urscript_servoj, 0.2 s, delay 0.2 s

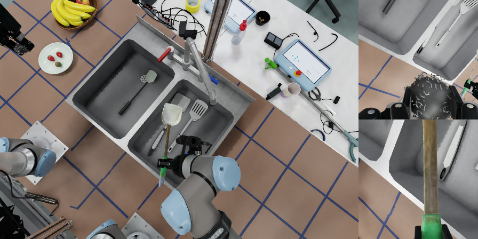R joints 80 -89 94 -70 -68 -47, 423 -211 293, -31 43 -84, 45 -72 -53, 22. L joints -68 -87 -62 -133 61 -14, 437 264 551, 3 -53 -85, 63 -65 42, 40. Camera 492 -229 976, 13 12 -98, 64 -77 -1
servoj([1.3920, -1.5562, 1.6408, -1.2294, -1.1909, -0.8256]) # right
rq_move(192) # right
servoj([-1.1861, -1.5237, -1.0868, -2.3186, 1.0578, -0.2474]) # left
rq_move(141) # left

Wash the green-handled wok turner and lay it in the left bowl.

servoj([1.4658, -1.6302, 1.7006, -1.3914, -1.2819, -0.6936]) # right
rq_move(255) # right
rq_move(255) # left
